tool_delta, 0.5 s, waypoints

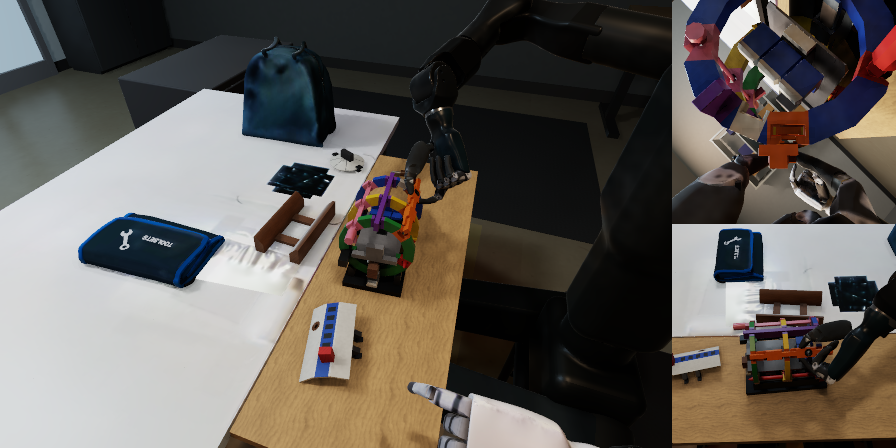R 145 423 594, -60 34 -73, 67 71 -22, 17, tips 9 94 176, 9 132 187, -6 89 119, -24 94 123, -44 99 121. L 100 424 221, -60 50 63, -71 -69 -14, 36, tips -14 98 176, -12 156 180, 3 103 116, 23 104 115, 41 111 118. Camera 570, 0 63 77, 100 0 0

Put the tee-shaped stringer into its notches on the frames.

R499500502499499500483t500500500i500500500r500500500 L500500500500500500504t500501500i500499500
